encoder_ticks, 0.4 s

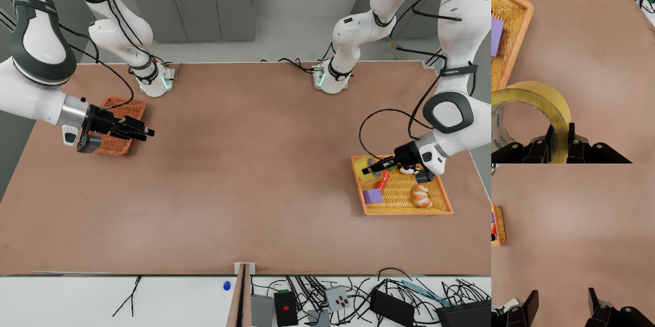R joints 5 -5 0 -121 43 110 -12, 507 -327 344, -4 64 -77, -4 -77 -64, 61. L joints 11 11 -5 -117 -39 125 7, 603 491 220, 12 -52 -84, 38 -76 53, 18. Camera 822 23 938, -33 -1 -94, 0 100 -1
2101,1987,2045,673,2539,3300,1916,61,2174,2174,1993,722,1602,3469,2123,18

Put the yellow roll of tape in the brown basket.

2147,2021,2054,559,2826,3359,1710,54,2166,2066,1931,573,1333,3418,2301,0
